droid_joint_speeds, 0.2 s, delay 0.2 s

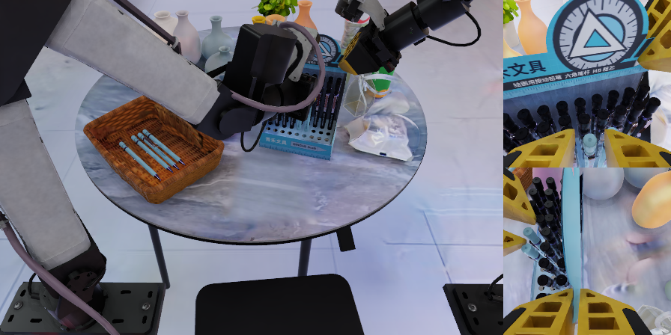R joints 19 96 77 -37 -32 -45, 368 -88 175, 27 66 -70, 95 -30 8, 1. L joints -49 94 44 29 -17 -7, 337 -8 152, 81 -49 -33, -52 -86 0, 19. Camera -202 71 493, 70 1 -71, 1 -100 -1

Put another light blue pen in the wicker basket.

[-0.01, 0.00, 0.00, 0.00, 0.00, -0.01, 1.00, 0.00, 0.00, 0.00, -0.02, 0.00, -0.01, 0.81]
